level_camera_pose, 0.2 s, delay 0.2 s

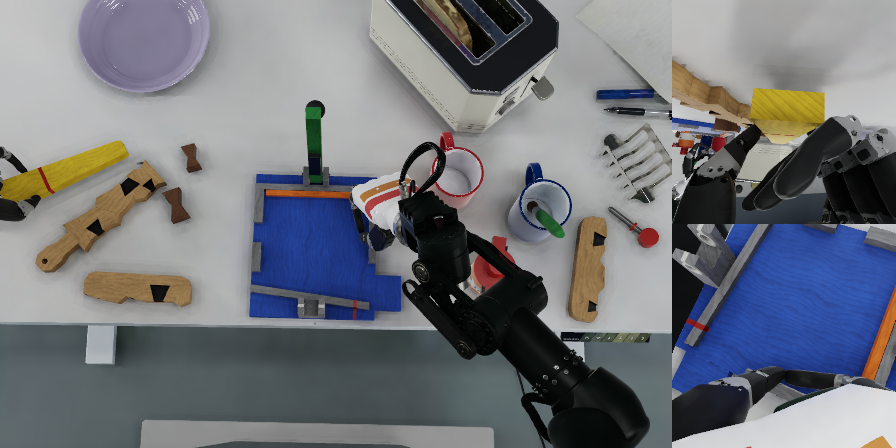R 36 1214 262, -41 87 -27, -36 11 92, 0, tips -48 117 191, -56 143 210, -54 106 159, -75 108 152, -95 111 146. L -434 1215 335, 70 65 30, -45 8 89, 38, tips 34 107 189, 38 177 197, 42 129 142, 58 138 132, 77 145 123. Camera 1260, 0 97 22, 100 0 0
R509804316459587473464511592000t500500500i500500500m500500500r500500500l500500500 L391804334570565530455508589038t500500500i500500500m500500500r500500500l500500500

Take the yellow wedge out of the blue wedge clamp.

L389804335569566531453507588000
